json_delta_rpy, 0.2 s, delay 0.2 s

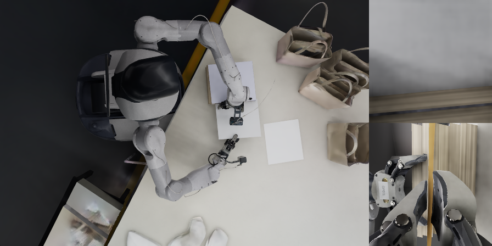R 456 -245 95, 56 83 0, 0 0 -100, 3. L 426 -96 98, -1 -26 -96, -100 1 1, 126. Camera 109 -174 2016, 3 0 -100, 100 -1 3

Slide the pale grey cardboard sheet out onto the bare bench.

{"right": {"position": {"x": 0.5, "y": -4.2, "z": -0.2}, "grip": 0.00}}
